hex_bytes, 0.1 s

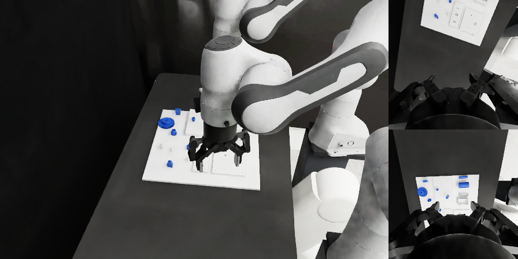R 100 664 1052, -2 100 1, 99 2 -13, 85. L 60 631 617, 1 100 0, 98 -1 20, 85. Camera 880, 0 64 77, 100 0 0

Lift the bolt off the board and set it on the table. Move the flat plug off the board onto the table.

80C78E8978008008000028887E384B8017FF767002
